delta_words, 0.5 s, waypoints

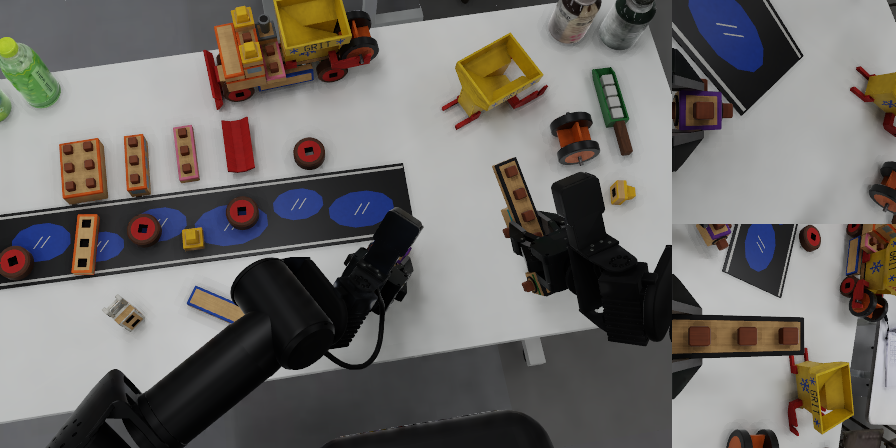R 263 943 300, -25 74 62, 92 -1 39, 31. L 84 1057 287, 35 77 53, 82 2 -57, 31. Camera 1113, 0 95 31, 100 0 0

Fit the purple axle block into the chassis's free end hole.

R right 0 close 31 L right 12 down 7 near 26 ccw 11 tipright 1 close 31
